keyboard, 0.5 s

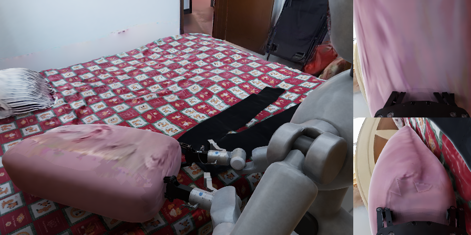R 3 805 894, -96 13 24, 6 96 -27, 69. L -59 746 675, -84 17 52, 1 96 -29, 21. Camera 880, 0 56 83, 100 0 0

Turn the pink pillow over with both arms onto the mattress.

R> a6 f1 w1 x41 L> x21
